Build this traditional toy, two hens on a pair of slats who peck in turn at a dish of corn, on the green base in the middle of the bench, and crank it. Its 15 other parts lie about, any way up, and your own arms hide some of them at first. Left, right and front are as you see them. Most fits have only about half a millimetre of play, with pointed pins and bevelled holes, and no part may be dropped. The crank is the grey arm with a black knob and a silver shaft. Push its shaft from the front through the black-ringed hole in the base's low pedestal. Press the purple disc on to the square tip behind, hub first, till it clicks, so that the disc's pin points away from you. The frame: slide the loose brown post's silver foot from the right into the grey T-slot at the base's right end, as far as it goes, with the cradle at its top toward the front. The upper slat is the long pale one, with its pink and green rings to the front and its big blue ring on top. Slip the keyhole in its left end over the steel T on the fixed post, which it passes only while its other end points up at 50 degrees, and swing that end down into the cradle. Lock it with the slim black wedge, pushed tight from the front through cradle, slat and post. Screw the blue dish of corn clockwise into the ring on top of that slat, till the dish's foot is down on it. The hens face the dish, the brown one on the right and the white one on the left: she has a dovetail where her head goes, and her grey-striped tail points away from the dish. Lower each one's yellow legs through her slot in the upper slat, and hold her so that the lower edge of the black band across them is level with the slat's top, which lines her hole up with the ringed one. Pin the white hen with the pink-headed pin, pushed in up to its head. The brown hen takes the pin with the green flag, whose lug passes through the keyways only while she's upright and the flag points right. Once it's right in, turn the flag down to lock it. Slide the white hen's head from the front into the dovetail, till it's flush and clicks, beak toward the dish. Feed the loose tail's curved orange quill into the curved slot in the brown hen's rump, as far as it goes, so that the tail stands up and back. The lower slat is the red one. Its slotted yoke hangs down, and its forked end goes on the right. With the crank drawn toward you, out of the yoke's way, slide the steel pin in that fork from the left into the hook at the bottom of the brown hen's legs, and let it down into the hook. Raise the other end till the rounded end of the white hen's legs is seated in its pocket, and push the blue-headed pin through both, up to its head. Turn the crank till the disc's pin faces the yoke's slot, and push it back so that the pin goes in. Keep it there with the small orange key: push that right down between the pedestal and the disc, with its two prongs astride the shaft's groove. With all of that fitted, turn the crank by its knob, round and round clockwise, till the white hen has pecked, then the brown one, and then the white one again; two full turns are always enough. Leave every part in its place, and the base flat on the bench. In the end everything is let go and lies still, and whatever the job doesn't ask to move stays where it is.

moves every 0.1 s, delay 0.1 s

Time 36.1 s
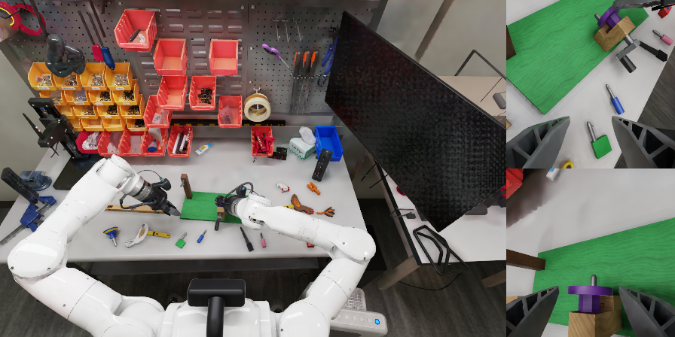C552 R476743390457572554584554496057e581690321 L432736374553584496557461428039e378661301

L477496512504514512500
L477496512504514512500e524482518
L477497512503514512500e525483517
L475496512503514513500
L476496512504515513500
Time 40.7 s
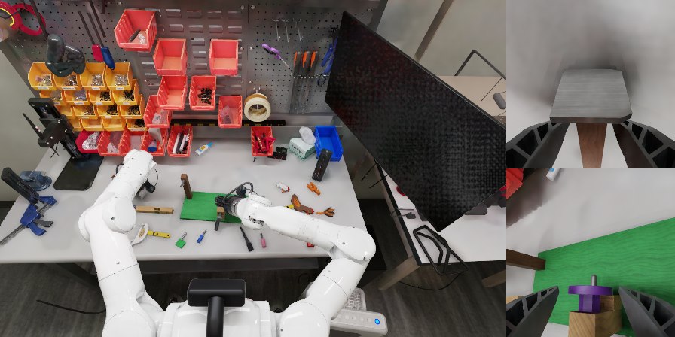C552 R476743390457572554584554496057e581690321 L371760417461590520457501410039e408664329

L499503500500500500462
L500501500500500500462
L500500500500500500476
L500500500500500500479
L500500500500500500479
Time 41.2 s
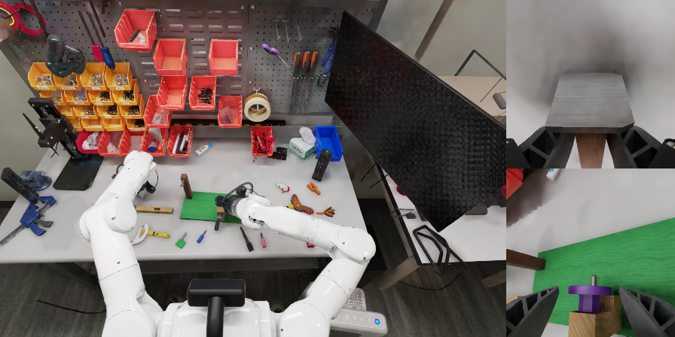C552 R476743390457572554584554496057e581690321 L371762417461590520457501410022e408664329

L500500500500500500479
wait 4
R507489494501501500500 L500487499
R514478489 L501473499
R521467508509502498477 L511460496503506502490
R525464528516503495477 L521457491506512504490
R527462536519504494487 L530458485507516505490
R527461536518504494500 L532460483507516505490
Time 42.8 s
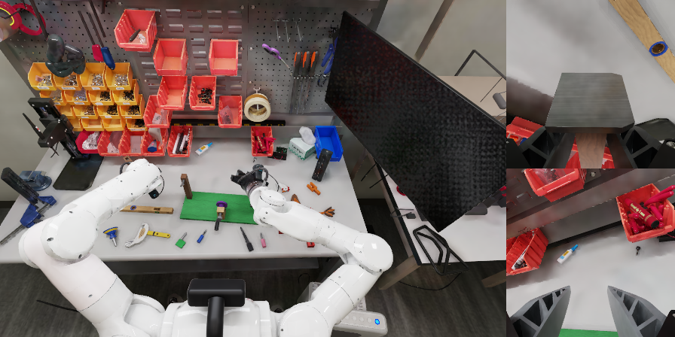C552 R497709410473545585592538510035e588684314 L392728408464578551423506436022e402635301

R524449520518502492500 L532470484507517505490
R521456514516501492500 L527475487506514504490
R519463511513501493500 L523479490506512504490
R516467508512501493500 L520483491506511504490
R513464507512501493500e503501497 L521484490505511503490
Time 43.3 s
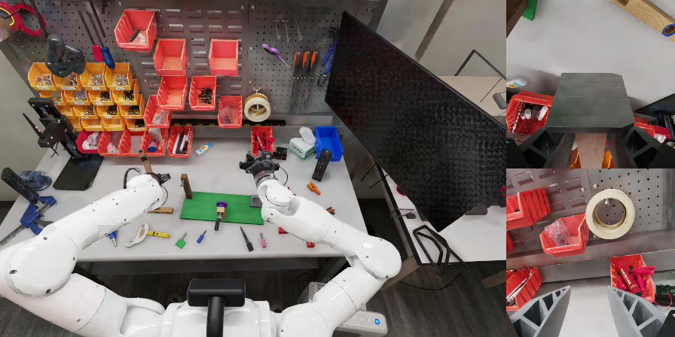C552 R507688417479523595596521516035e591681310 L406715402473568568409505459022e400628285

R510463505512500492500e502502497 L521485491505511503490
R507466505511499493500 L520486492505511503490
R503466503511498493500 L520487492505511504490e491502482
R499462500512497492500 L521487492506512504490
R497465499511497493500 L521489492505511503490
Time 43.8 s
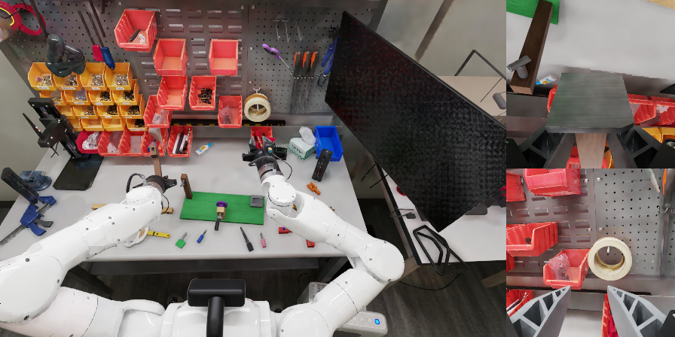C552 R509670419478507597598505522035e592680309 L417708399484560579402501479022e398628276

R492467497509496493500 L519489492505510503490
R487468495509494492500 L520488493505511503490
R484467494510494492500 L520489493505511503490
R484469493509494492500 L520489492505511503490
R481469491509493491500 L521488491506512504490
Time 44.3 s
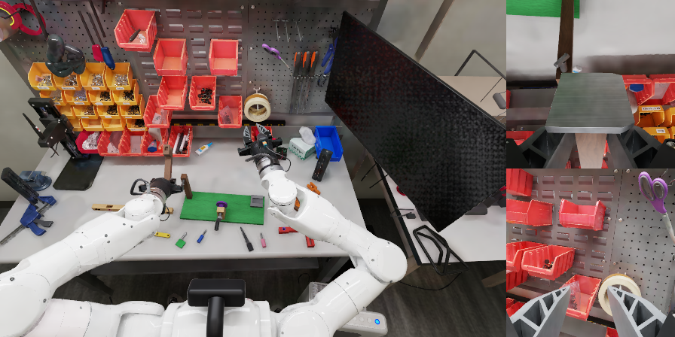C552 R502655416469495595594488531035e592677308 L427702395497552586400496499022e395629269

R484472492509494492500e497498503 L519489493505511503490
R483474491509494491500e497498504 L520489492505511503490
R480475490509494489500 L522487492506512504490
R484478491507495491500 L518489493505510503490
R481483488505494492500 L518489493505510503490
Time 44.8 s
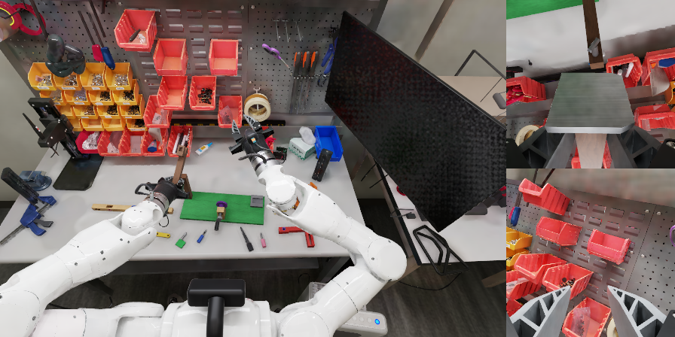C552 R492642411456488589586468539035e590674309 L438697392512544589403488519022e393630262

R478487487504493491500 L519489493505511503490
R477488487504493492500 L518490493504510503490
R488492493503496495500 L509494496503505501490
R491496494502497495500 L509495497502504501490
R490498493501496495500 L510495496502505501490
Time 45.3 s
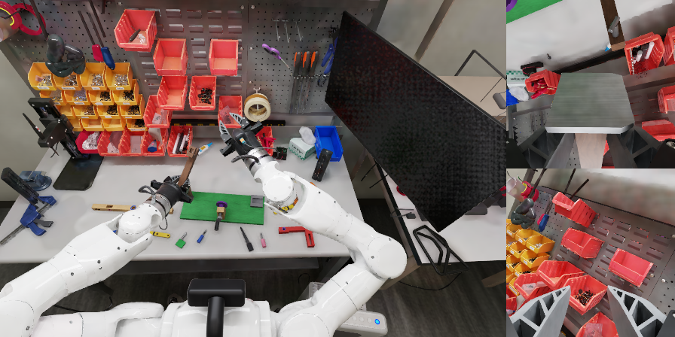C552 R482638406445490583577456546035e589670310 L446693389524539589407482533022e392632259

R489498493501496496500 L510493496503505502490
R492498495501498496500 L508495497503504501490
R494498496501498496500 L507496497502504501490
R495498497502498497500e498502503 L506497498501503500490
R496499498501499497500e498502503 L505497498501502500490
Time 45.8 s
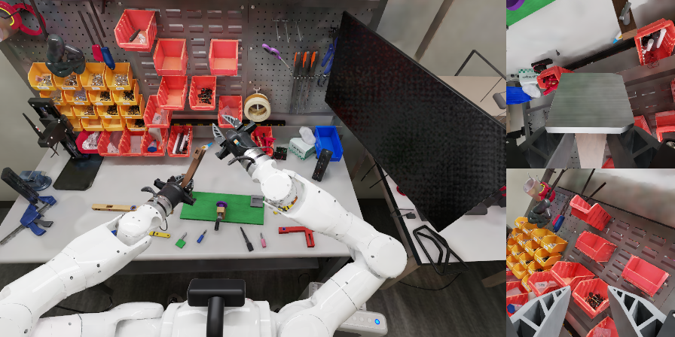C552 R477637402439493579571450550035e588669310 L450691387530536588411478539022e392632258

R494500497500498498500 L505496498501503501490
R495498496501498498500 L506496498502503501490
R498497498 L502496500
R500498500
hold
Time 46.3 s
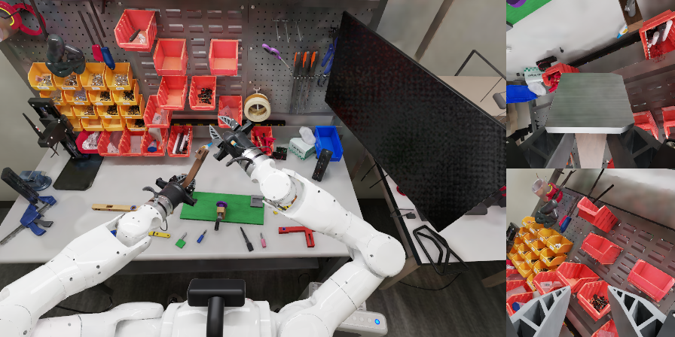C552 R475637401437495577568448552035e587669311 L452690387533535588412476542022e392632258

hold
hold
hold
hold
R489502491501496493500 L513495495503507502490
R477504481501492487500 L526490491506513504490
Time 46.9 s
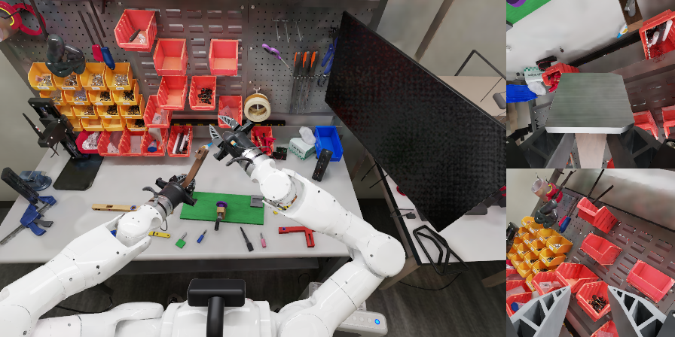C552 R474637400436496577566447552035e587668311 L453689386534534588413475543022e392633258

R481500484502493491500 L520492493504510503490
R483502485501493491500 L521492493504510503490
R480508481501492486500 L530489491506514505490
R485504486501495490500 L522492494505510503490
R489506487501495490500 L521493494505510503490
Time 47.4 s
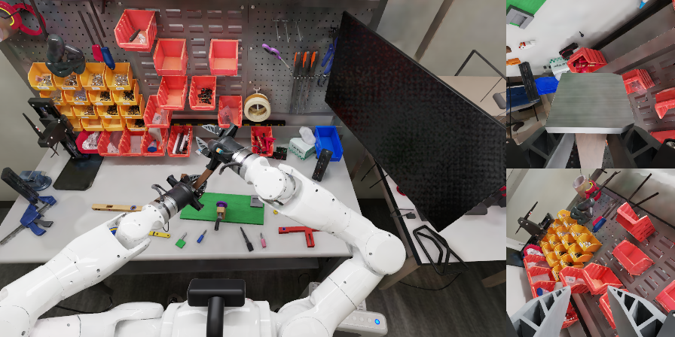C552 R464640391427509567546434559035e584663311 L465685382550529582426465557022e391633258

R488512483500493486500 L529492492506513505490
R490506486500495490500 L523493494504510503490
R494507488500496490500 L523494494504510503490
R494513485499495486500 L530492491506514505490
R495509488500496489500 L524494493505511504490
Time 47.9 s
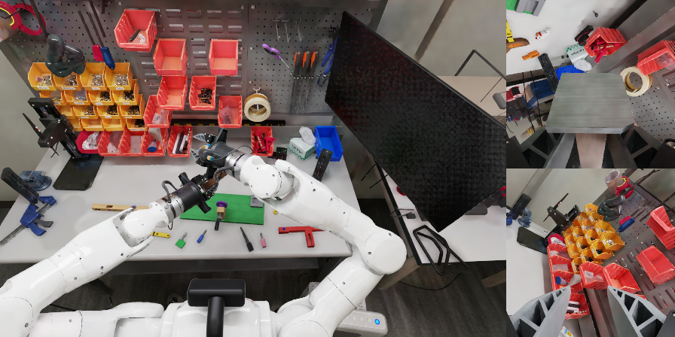C552 R459646384424525560526427563035e582657310 L477681378563526573441455567022e391633261

R499509489500497488500 L509498498502504501490
R501516486499496484500
R504517483498496482500
R508517485498497481500
R513514487497498481500
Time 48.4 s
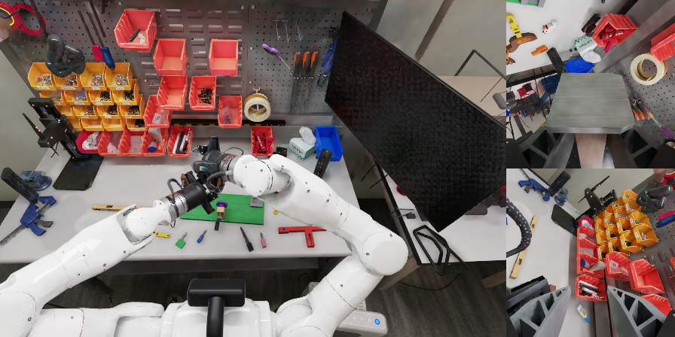C552 R460654376429547553500425567035e578648307 L481680377567525570446452569022e391632263

R516514487497499481500
R521511487497500482500
R523511486496501482500
R525508490497502481500
R525507492498501481500
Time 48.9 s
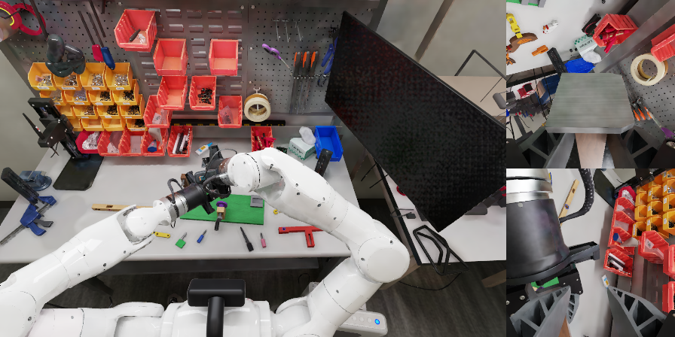C552 R470662368450572547475435572035e571638301 L482680377567525569446452569022e391632264

R522506498501500481500
R519507503503499481500
R518506504503499482500
R517504505503499484500
R512502504502499489500
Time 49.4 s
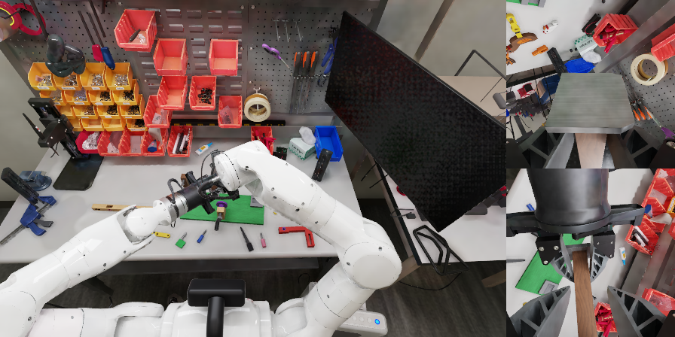C552 R481665368476584549454446571035e562630296 L482680377567525569446452569022e391632264

R507504504501500493500e490491489
R504506505501500496500e492492489
R502507503501500497500
R502508502500500497500
R501508502
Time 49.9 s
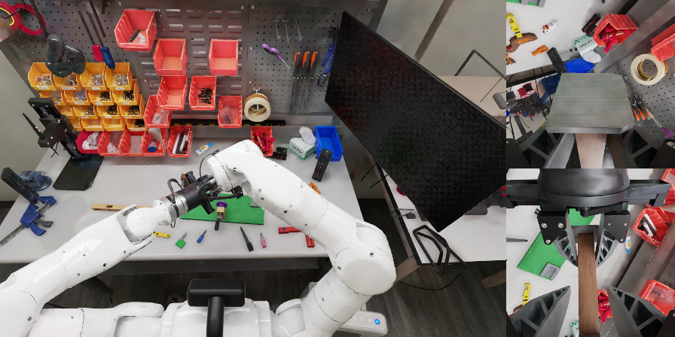C552 R484668370484585551449449569035e558627293 L482680377567525569446452569022e391632264

R501507503500499498500
R502507504500499497500e493494492
R501504503e493494491
hold
hold
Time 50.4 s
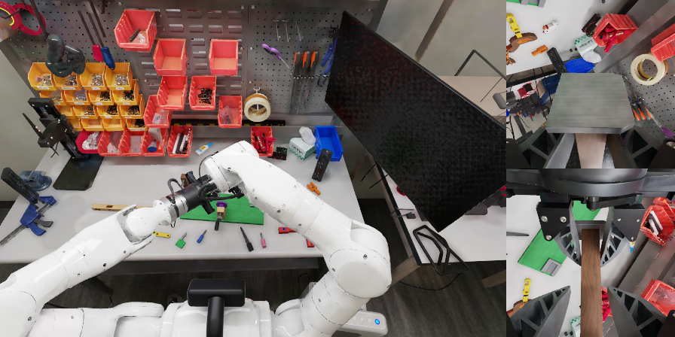C552 R485670372488585551446451569035e556625291 L482680377567525569446452569022e391632264

R498501498
R498501498
R499501498
hold
hold
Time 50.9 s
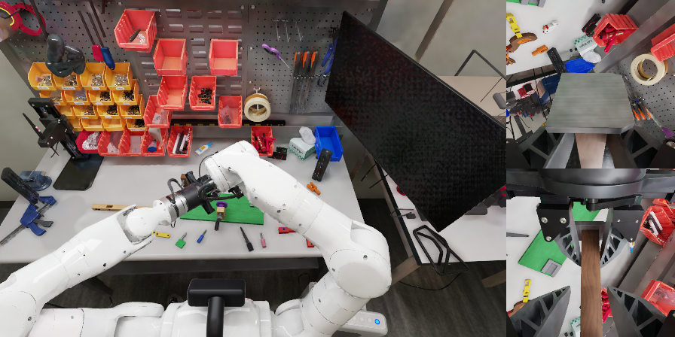C552 R484670372487585551446451569035e556625291 L482680377567525569446452569022e391632264

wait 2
R497507504
R495512507
R496513506
R498511505
R499510506e494498499
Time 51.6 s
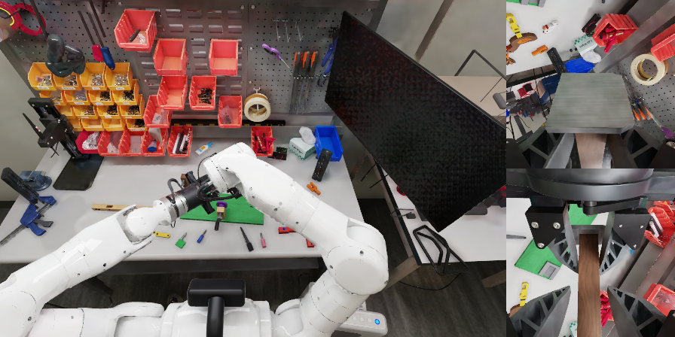C552 R483674374487585551446451568035e555626293 L482680377567525569446452569022e391632264

R499509505e493497498
R500505503
R500504502
R499506503
R499508504
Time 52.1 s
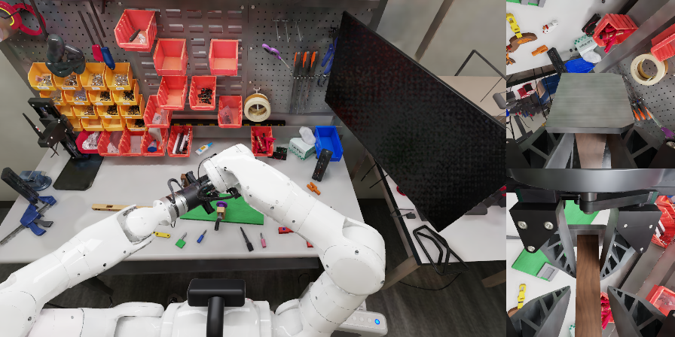C552 R482677376487585551446451569035e554625292 L482680377567525569446452569022e391632264

R500508504
R500505502500501499465
R501502501500501499465e496498498
R500501501500500500478
R501500501500500500478
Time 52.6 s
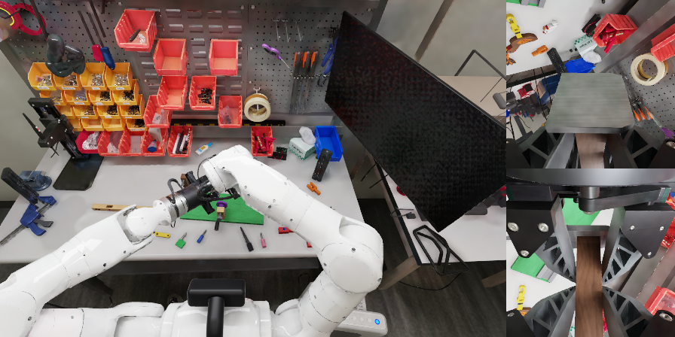C552 R482679377487585550446451569022e553625293 L482680377567525570446452569022e391632264

R501500501500500500478
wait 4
L500499500500500500514
L500499500500500500512
L500500500500500500510
hold
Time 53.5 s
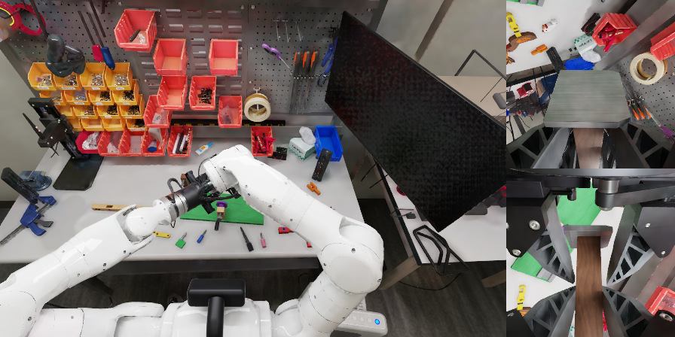C552 R482679377488586550446452569022e554625293 L482680377567525570446452569033e391632263

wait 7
R511500504502498496490 L493498493
R523501508505495492490 L486495485
R532505512507493490490 L483491483
R534508513507492489490 L483491483
R527508510505494491490 L487493488
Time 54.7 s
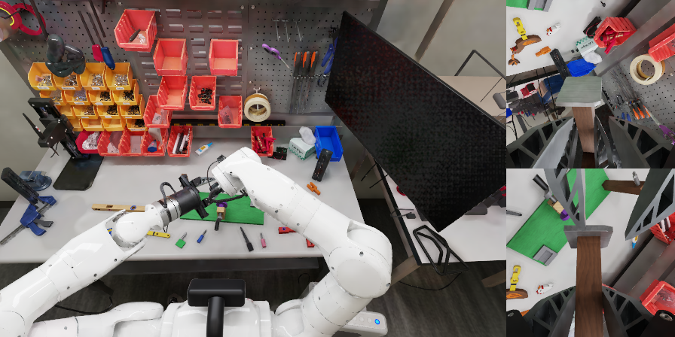C552 R491680380492583556436453561022e558626291 L477679371567526569447452570033e389635256

R523514509505495491490 L493495495
R523520512506493490490 L498497499
R523523510505493490490
R520525510505494491490
R517529510505494491490
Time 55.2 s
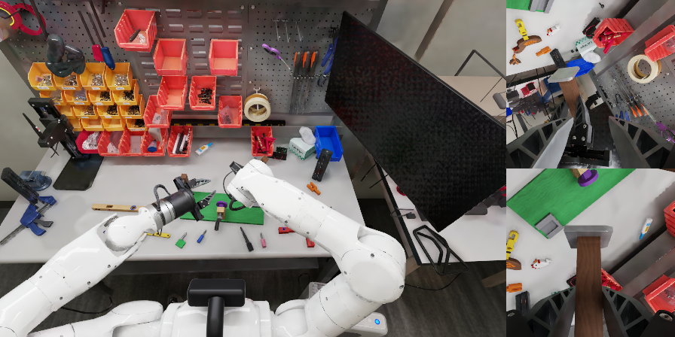C552 R503688386498577563422459548022e564628290 L474678369567525570446452569033e388637250

R518533510505494491490
R512523506503497494490e507507507
R512523506503497494490e507507508
R512527510504494492490
R517535510504494491490
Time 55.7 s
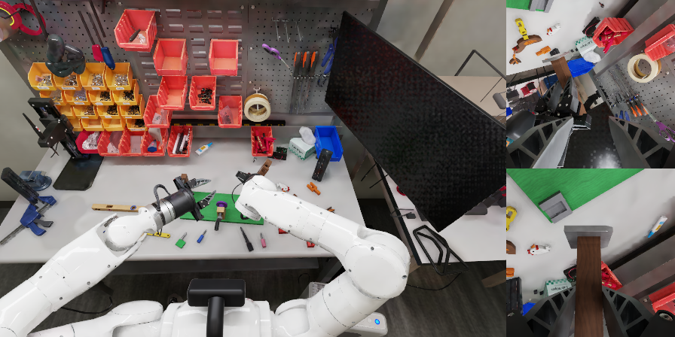C552 R509700392502572570414466537022e568631292 L474677369567525569446452569033e388637250

R512524506503497494490
R512524505503496494490
R514527509505494492490
R518536508504494491490
R512524505502496494490
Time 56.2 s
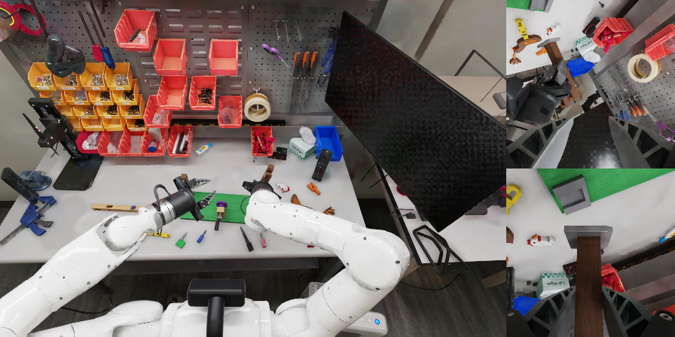C552 R516713396504565576407475526022e569633295 L474677369567525570446452569033e388637250

R512525505502496493490
R513527509505495491490
R517536507504494490490e497510519
R511524504503496494490e500508513
R512525504503496494490
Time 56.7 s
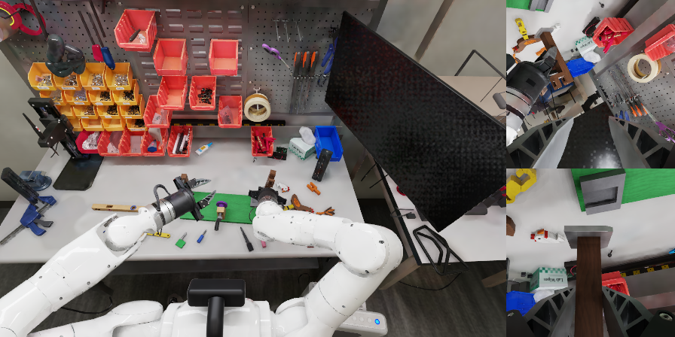C552 R523726400506559581402486517022e567636302 L474677369567525570446452569033e388637250

R512525507504494492490
R514529504502495492490
R511522504503496494490
R507514502502498496490
R502512501
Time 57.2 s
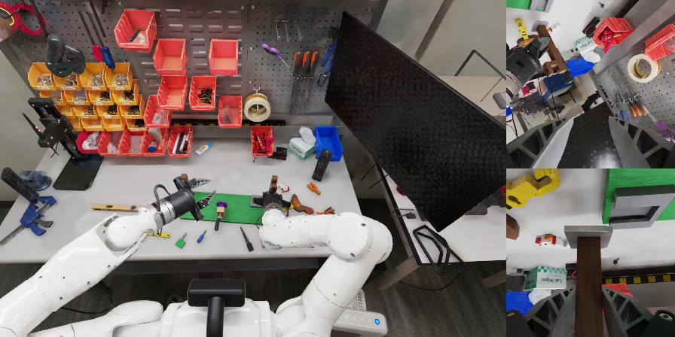C552 R528737403505553585401495509022e564639308 L474677369567525570446452569033e388637250

R498510502501499498490
R497511502501498498490
R498510501
R499508501501499498490
R499507502
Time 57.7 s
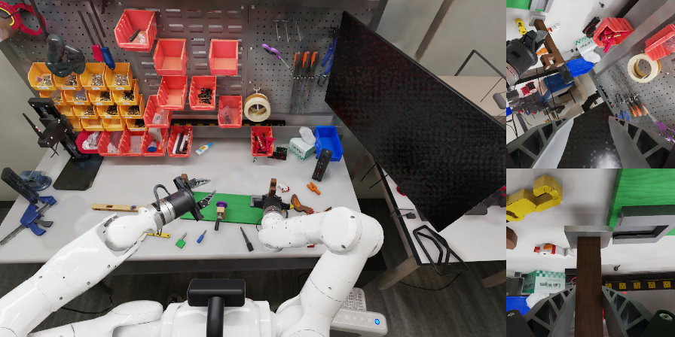C552 R527742404505552585400498507022e562641313 L474677369567525570446452569033e388637250

R499507501
R499507501501499499490
R499504501
hold
hold
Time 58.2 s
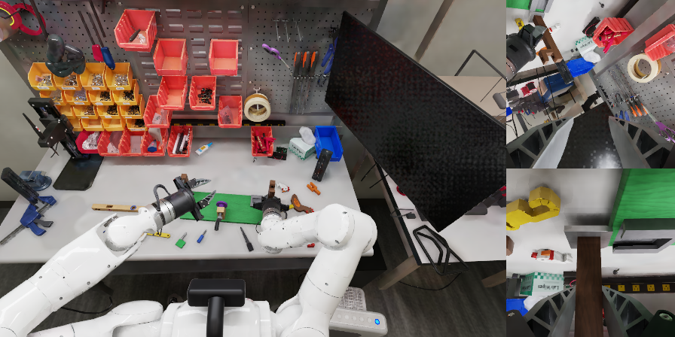C552 R527745404505551586400499506022e560643316 L474677369567525570446452569033e388637250

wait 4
R497499499
R494499498499500499490
R491500498
R492501499
R492501500
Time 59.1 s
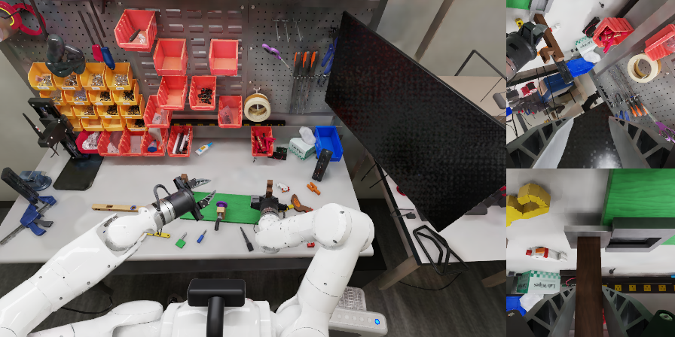C552 R524744404505551586400500505022e558643316 L474677369567525570446452569033e388637250

R491501500
R487500501
R485500501
R485500501
R487500501
